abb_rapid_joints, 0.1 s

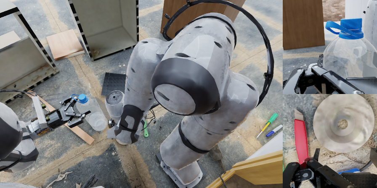R joints 3 2 25 -169 -10 171 61, 279 -53 28, 1 0 -100, 42 91 0, 85. L joints -8 8 26 -149 -77 80 -24, 378 59 262, 3 -100 2, -100 -3 0, 83. Camera -39 11 858, 47 -28 -84, -51 -86 0
T_ROB_R: MoveAbsJ [3.1,2.4,25.5,-168.9,-10.0,171.1,61.1], vmax, fine, tool0;
T_ROB_R: g_MoveTo 84.9;
T_ROB_L: MoveAbsJ [-8.2,8.2,26.2,-148.8,-77.5,79.6,-24.4], vmax, fine, tool0;
T_ROB_L: g_MoveTo 82.9;

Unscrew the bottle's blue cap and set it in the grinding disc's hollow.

T_ROB_R: MoveAbsJ [9.2,-15.9,27.3,-170.0,16.7,154.7,38.2], vmax, fine, tool0;
T_ROB_R: g_MoveTo 48.5;
T_ROB_L: g_MoveTo 42.9;
